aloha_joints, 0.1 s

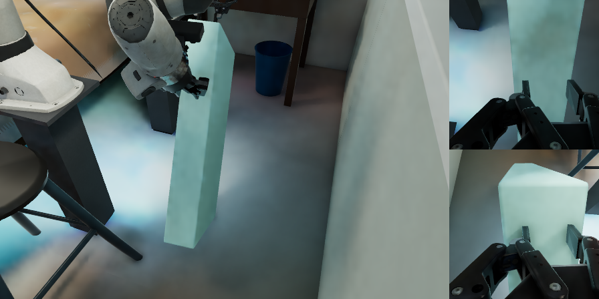R joints -118 -68 -89 -150 -110 92 -59, -387 -22 669, -7 57 -82, 99 11 -1, 44. L joints 49 -31 130 -139 77 114 22, -421 202 579, 7 -64 -77, -99 -10 0, 44. Camera -727 825 1011, 23 -70 -67, -95 -32 1
[0.847, -0.535, 2.263, -2.421, 1.349, 1.991, 0.390, 0.50, -2.054, -1.192, -1.547, -2.626, -1.921, 1.601, -1.023, 0.50]

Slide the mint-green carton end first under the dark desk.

[0.776, -0.618, 2.298, -2.368, 1.376, 1.962, 0.343, 0.50, -2.034, -1.187, -1.565, -2.641, -1.915, 1.596, -0.988, 0.50]
